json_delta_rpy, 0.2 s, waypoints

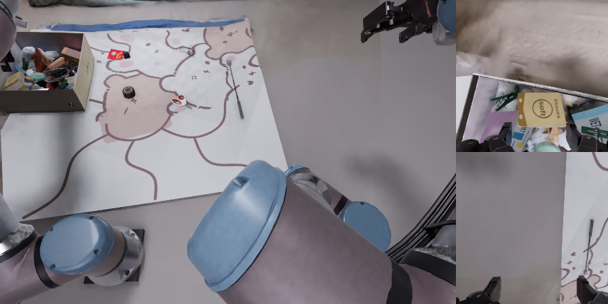R 379 -366 421, 47 2 -88, 0 100 2, 88. L 618 731 156, -23 14 -96, 92 34 -17, 66. Camera -103 20 741, 51 -6 -86, -5 -100 4

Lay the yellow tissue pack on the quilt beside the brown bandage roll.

{"left": {"position": {"x": -1.0, "y": 4.2, "z": -24.1}, "rotation": {"roll": -0.3, "pitch": -0.1, "yaw": -0.2}, "grip": 1.00}}
